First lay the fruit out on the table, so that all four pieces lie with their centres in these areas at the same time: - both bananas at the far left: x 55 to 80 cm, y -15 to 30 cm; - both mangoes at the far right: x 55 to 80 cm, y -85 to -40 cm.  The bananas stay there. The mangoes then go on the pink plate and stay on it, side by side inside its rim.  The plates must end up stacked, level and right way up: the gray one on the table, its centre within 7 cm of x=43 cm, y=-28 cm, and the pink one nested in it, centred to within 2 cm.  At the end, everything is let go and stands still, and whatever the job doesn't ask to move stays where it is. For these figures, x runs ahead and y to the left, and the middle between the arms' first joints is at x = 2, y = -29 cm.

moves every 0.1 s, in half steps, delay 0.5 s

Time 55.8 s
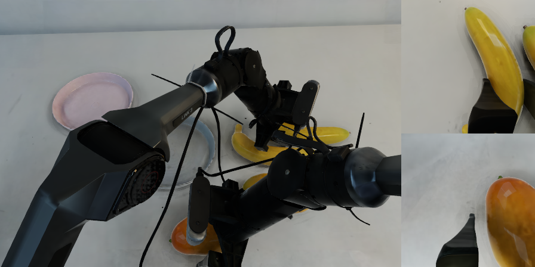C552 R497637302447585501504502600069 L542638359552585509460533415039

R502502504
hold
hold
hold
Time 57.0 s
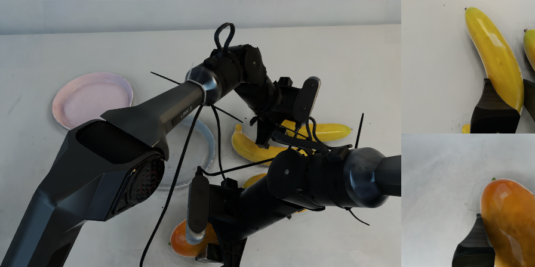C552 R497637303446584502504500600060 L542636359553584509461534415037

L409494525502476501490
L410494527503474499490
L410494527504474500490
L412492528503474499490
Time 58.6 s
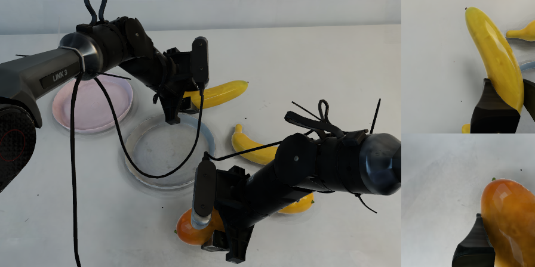C552 R500631307448585503508501600060 L492623369542585531503533406037

R538466575503528502490 L408494523502472501490
R538472578503528502490 L408494523502472501490
R539476581503528502490 L406494522502472501490
R539484581502528501490 L405496521502472501490
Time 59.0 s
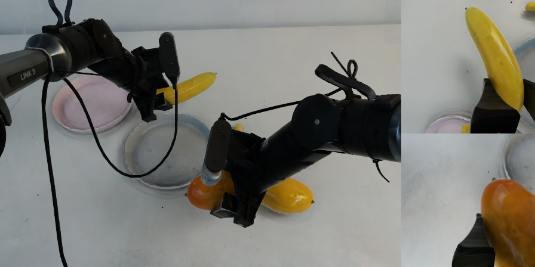C552 R504622316448585508518501598060 L479623371537585537516533407037

R540486579502528501490 L405496521502472501490
R540486579502528501490 L405494521501474503490
R540486579502528501490 L405494521501474503490
R541486582502528501490 L406492522502472504490
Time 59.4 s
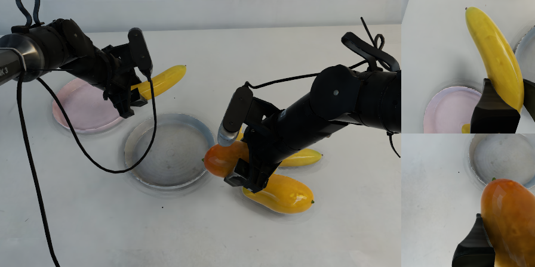C552 R511618327450585517533501594060 L466622375532585542530533411037

R541486582502530501490 L405494523502472501490
R542484580503530499490 L404498522502472501490
R540484579503528499490 L404498525502472501490
R542484580504528500490 L404498525501472503490
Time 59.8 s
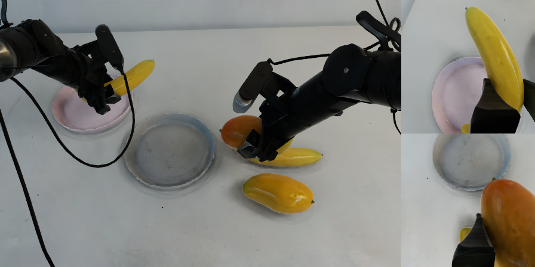C552 R519618342454585525551501586060 L449623377524585547545533417037

R542484580504528500490 L402496524501472503490
R542482580502530501490 L405496521501474503490
R540488579503530499490 L406498519501474503490
R541492578503528499490 L407498517499476502490
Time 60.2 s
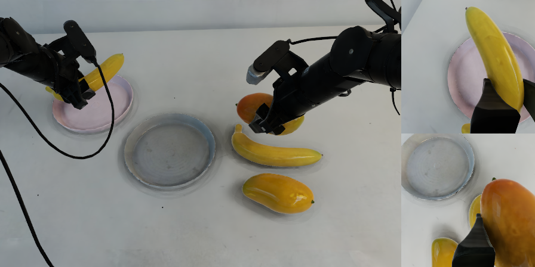C552 R526618355459585533565502576060 L435622380517585550557533425037

R539508574503528499490 L408500518499478502490
R536518570504528500490 L409502517499480502490
R530522561504524500490 L419512513499484502490
R525520558506520501490 L429520512499486502490
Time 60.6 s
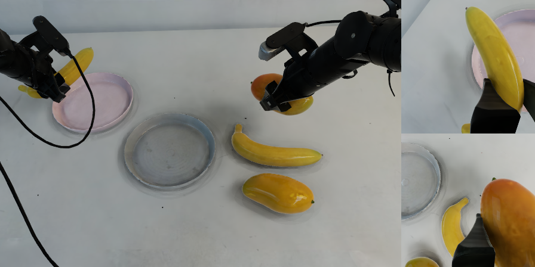C552 R534619368465585539577502564060 L420622384509584553568534435037

R523516557509514501490 L447538509497492501490
R520514555509510501490 L460546508499494502490
R517510548509506501490 L470544507
R510498537509504501490 L479528508
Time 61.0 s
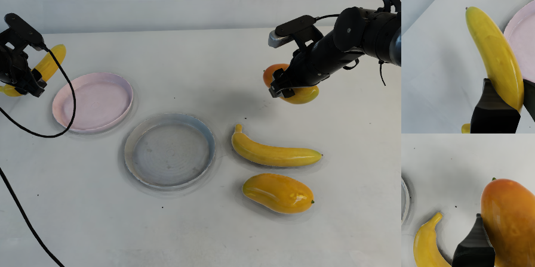C552 R539622378472586542585502553060 L407622386503584554575534443037

R505494529509502501490 L484524507
R500492526510500499490 L488522504
R499492525510500499490 L491524504
R500492523510500499490 L492524502
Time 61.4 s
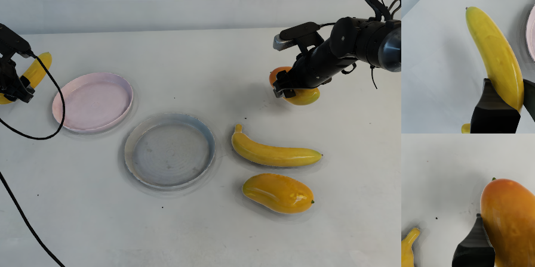C552 R544630385476587544590502545060 L398628387500585553579533448037

R500490523509500501490 L492522502
R500490523509500501490 L492522502
R499486521509500501490 L492516502
R498490518509500501490 L492514502
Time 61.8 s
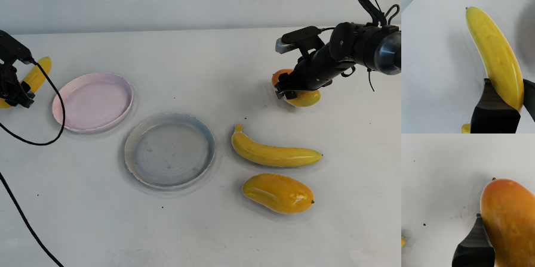C552 R546635388477587544590502543060 L396633388499584553578534448037

R499494516507498500490 L492512502
R499494513506500501528 L492510502499498502530
R498494511504500500528 L492508502499498502530
R499494509504500500522 L492506502499498502525
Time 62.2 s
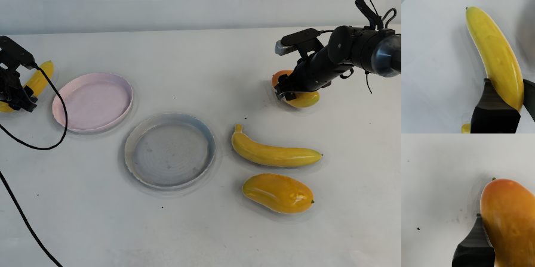C552 R547637390477586545590502543060 L396636388499585553578534448037

R496486510 L492504502499498502506
R495482511506500501500 L490502501
R495482511506500501500 L490500501
R496482510 L492500502
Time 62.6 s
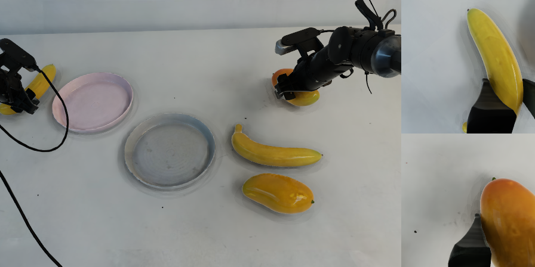C552 R547637391477586546590501543073 L396637388499585553578534448050

R496484507 L494498501
R497488505
R498488503
R496490502
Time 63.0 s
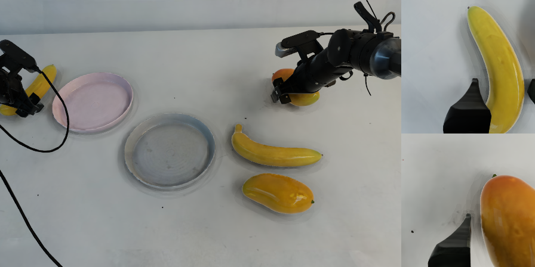C552 R547638391477586546590501543086 L395638388499585553579533448066

R497492501
hold
hold
hold
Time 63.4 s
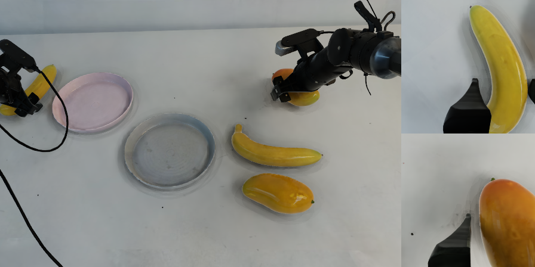C552 R547638392477585547590500543086 L395638389498585553578534448066

hold
hold
R501476487 L502476489
R507450474 L504454479
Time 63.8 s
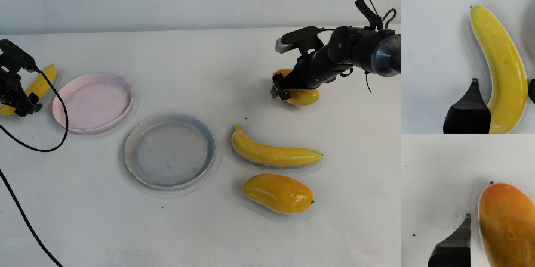C552 R547636392477585548590500543086 L395638389498585553578534448066

R504442453497496498500 L511442464
R503450436492492497500 L516442456500502500500
R497472418489486495500 L525456445
R492486408488480493500 L532468437498506499500
R487490404486478492500 L536472435498506499500
R485490403486478492506 L535472440500506500500
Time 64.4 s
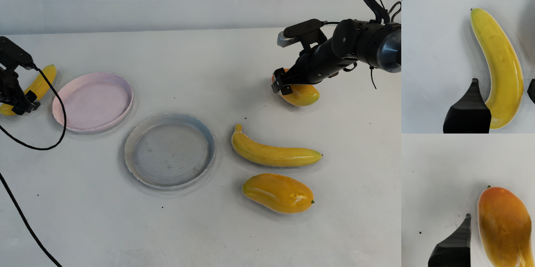C552 R547630391476583550590500543086 L395634387498585553578534448066

R486490402487476494506 L537472441503506499500
R486490402487476494500 L537472441
R486496402488476493500 L537474441503506499500
R487500400486476492500 L540474440503506499500
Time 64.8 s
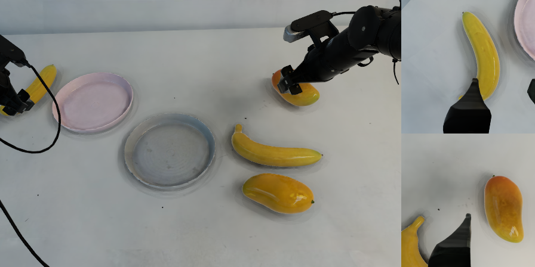C552 R547622382475584547588499548086 L398627379498585552578534448066

R487504400486476492500 L542474441503506499500
R485510399485476493500 L542474441503506499500
R486514397487476494500 L543474442503506499500
R486516397487476494500 L544474440502506501500
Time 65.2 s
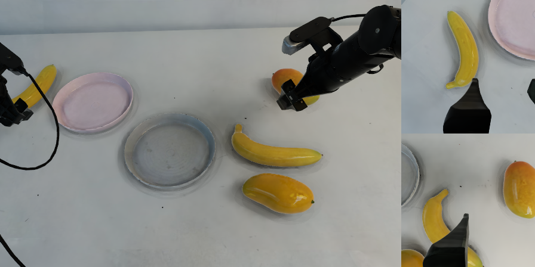C552 R544617366472587540580498560091 L403622367500585552577533445066

R486518397488476493500 L544474440500506500500
R486520397488476493500 L544476438500506500500
R489522404488478493500 L540480440498506499500
R493520427490482494500 L531490454498506499500
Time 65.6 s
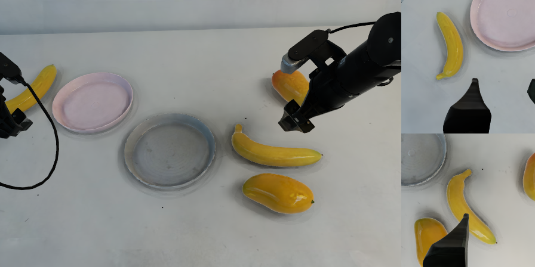C552 R541614352470589534571498570091 L408617357501585552575533443066

R496524439490488496500 L530494460
R497526444490492496500 L528494463
R498526447490494496500 L527494465
R497522456495496497500 L524496470
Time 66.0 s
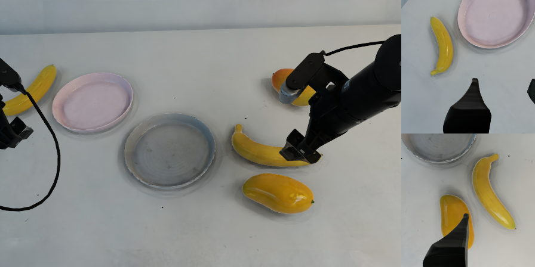C552 R539614337468591527562498579091 L414612348502584554574535442066

R499520464495498497500 L520500472
R502518471 L518502476
R501518475495498497500 L515502479
R503518476 L517502480
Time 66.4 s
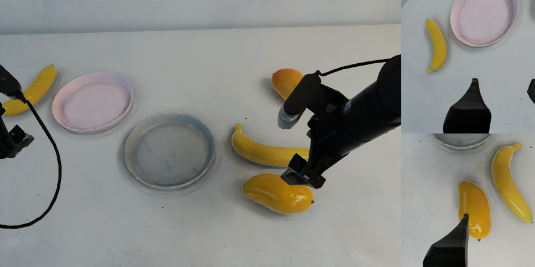C552 R537616328468592522556500583091 L418609342503584554573535441066

R503518476 L517500480
R501518475 L517502480497504498500
R503516480 L514504485
R506514487 L512506489
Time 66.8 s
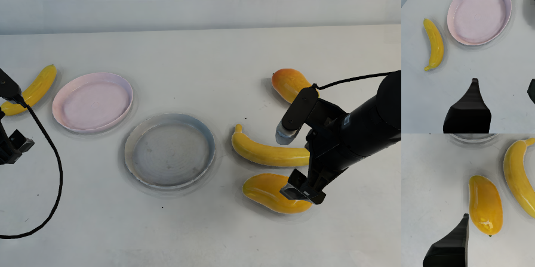C552 R536617323467592521554500584091 L419608339503584554573535441066

R506514490 L510506492
R507512493 L510506492
R507514493 L510506492
R507512493 L510506492
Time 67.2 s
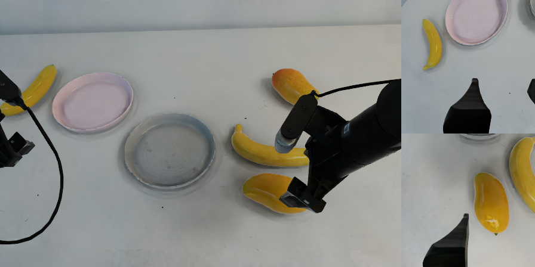C552 R536618321467592520553500585091 L421607337503584554573535441066

R507512493 L509504494
R503508495 L507502497
R502506497
R502502501
hold
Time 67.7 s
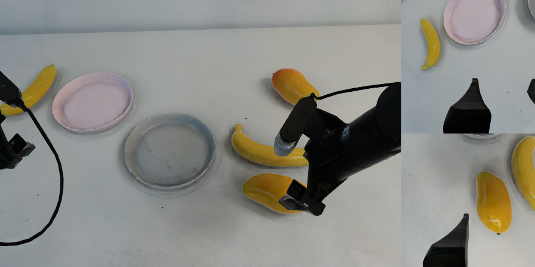C552 R535619320467592520553501585091 L421607336504585553573534441066

hold
hold
R491530506
R484552511
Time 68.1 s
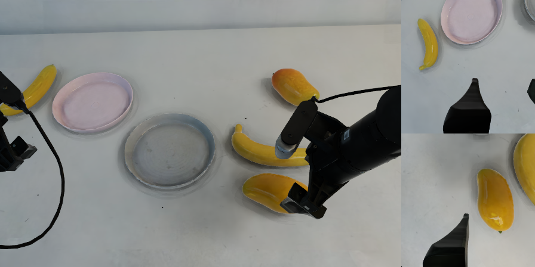C552 R536619319468593519554501584091 L422608336504585553572534440066

R482564514
R486544508
R486534508
R487532506
R487534506
R488530504
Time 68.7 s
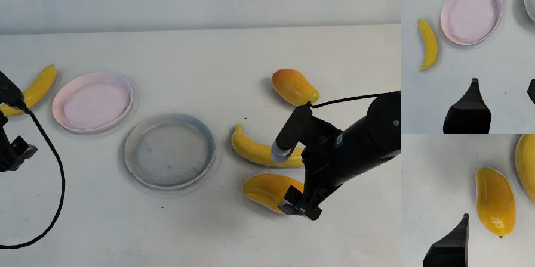C552 R535624321469593519554500584091 L422608336504585553572534440066

R489524503
R491520504
R492518502
R492518502
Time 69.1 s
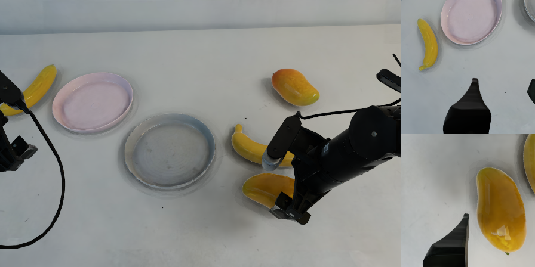C552 R533631322469593519553500585091 L422608336504585553572534440066

R493516500
R494514501
R496510500499502502460
R497506498499502502460
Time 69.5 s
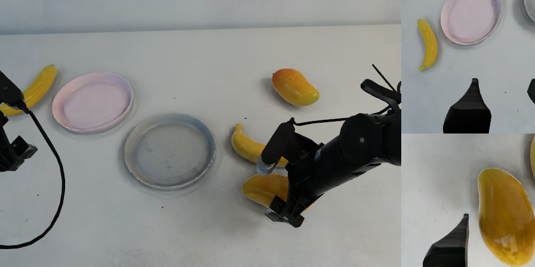C552 R532635323469593519553500585091 L422608336504585553572534440066

R497504498499502502460
R498504499499500502460
R499504497499500502460
R499504497497500501460
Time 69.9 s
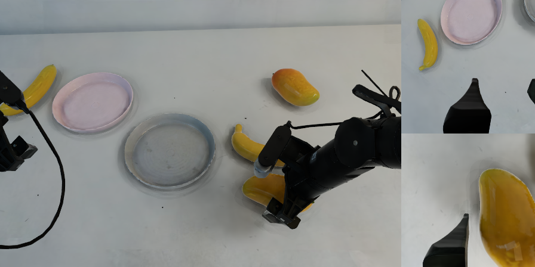C552 R531637323469593519553500585084 L422608336504585553572534440066

R499504497497502501460
R499504497
R499502497
hold
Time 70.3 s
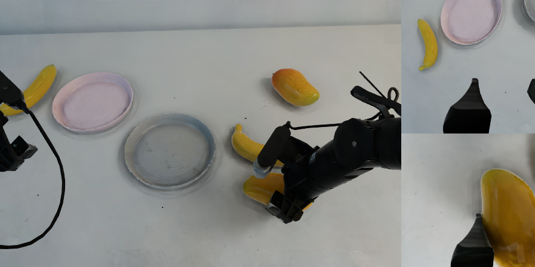C552 R531637323469593520553500585061 L422608336504585553572534440066

R501502498
R501502498
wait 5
R504474505 L524504503500502500500
R510446511 L551508506500506500500
R521428530502504501490 L570510508498512499500
R530414554509508501490 L574510511501516498500
R536412567511510502490 L573510512501520498500
R539414569509516501490 L573512512499524497500
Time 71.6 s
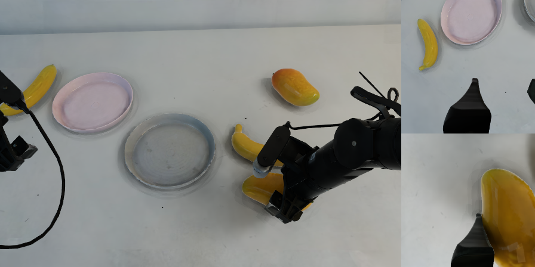C552 R531637323468593519554501584061 L423608336505585553572533439066

R542416569509518501490 L575514512498528496500
R545418568510522499490 L579514514498530496500
R548426570510522499490 L579512517499530494500
R550434574510522499490 L578508515499530494500
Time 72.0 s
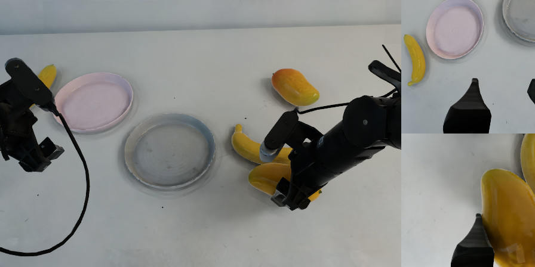C552 R534630326469594516557504582061 L435609336511585551567532433066

R555450579510524499490 L580508515499530494500
R558466581507524500490 L580508515499532494500
R560476582507524500490 L581510513499532494500
R560476582508524498490 L581510513499532494500
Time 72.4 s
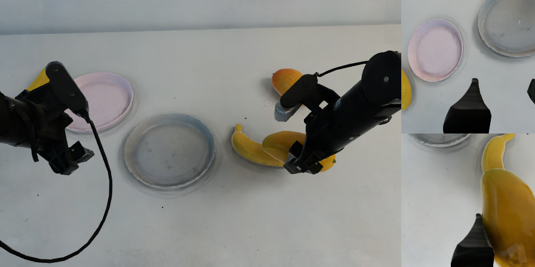C552 R540621335471594520566504575061 L448612337521586547556529422066

R560476582508524498490 L583510514499532494500
R560476582508524498490 L583510514499532494500
R561476583508524498490 L582508511499534494500
R562476581507524497490 L582508511499534494500
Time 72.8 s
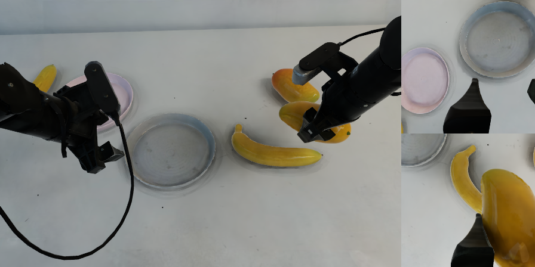C552 R547616345474594524574504567061 L459613339530586542544527414066

R562476581507524497490 L582508511497534493500
R562484579508524498490 L585510511497532493500
R562492579509524496490 L585510508497534493500
R559508575509524496490 L585510508497534493500
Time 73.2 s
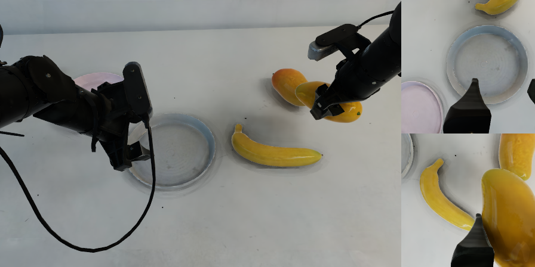C552 R556616359478594528584504554061 L475615340541585534526525407066

R556518573508524495490 L584510510497534493500
R554522569508524498490 L584510510497532493500
R551524570509520496490 L583510507499530494500
R550520567511516497490 L578508507499526494500
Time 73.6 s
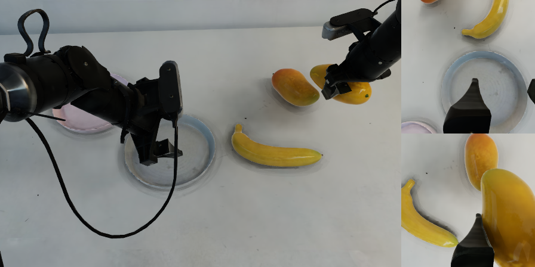C552 R564617370482594530590504543061 L486616342548584526511524403066

R545512564512512496490 L567508506499522494500
R539502558514510497490 L555506506498518496500
R529486544514506497490 L535504505498512496500
R523486535514502497490 L528504504498508499500
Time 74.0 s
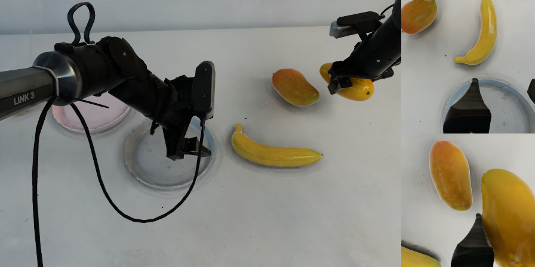C552 R572626380487594530596504529061 L502619344555582514491522403066

R520486532514500497490 L526502504
R519488531514500497490 L527502505
R519486531514500497490 L524504503
R518482532515500495490 L518506504498502499500
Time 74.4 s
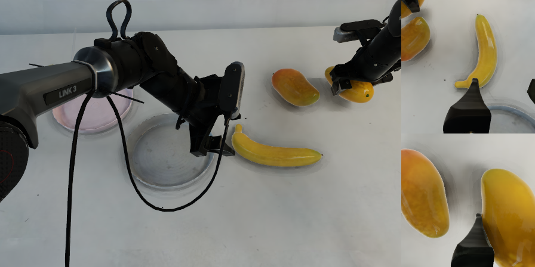C552 R577634387489595530597504522061 L513620344559581506480522405066

R517484529512500496490 L516506505
R516486527512500496490 L513504506
R517490522509500496490 L514502504
R516494519509498496490 L512502503
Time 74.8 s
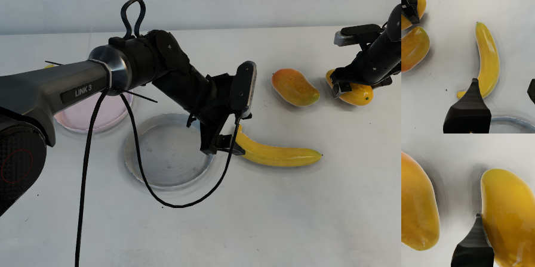C552 R578637388490595530598504521061 L517620345560580504477522405066

R517492518509498496526 L510502504
R517492515508498495526 L505502503
R516492512507500497521 L502502504
R512484515508500498500 L501504503
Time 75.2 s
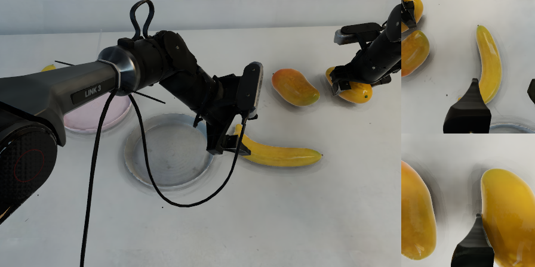C552 R579637390490594533598503521061 L519621345560580504476522405066

R511476516509500496500 L501504503
R512474515509500496500 L501502503
R510476514509500496500
R509478513508500498500
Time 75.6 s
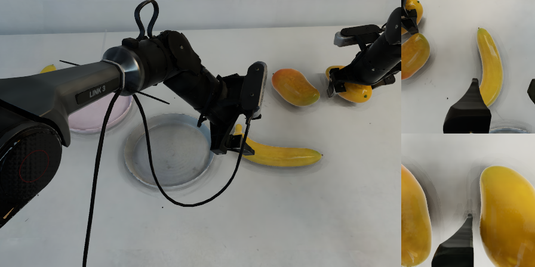C552 R579640391490594532598503521084 L521621345560580504476522405066

R506482509506498499500
R502490504
R499494502
R499496502
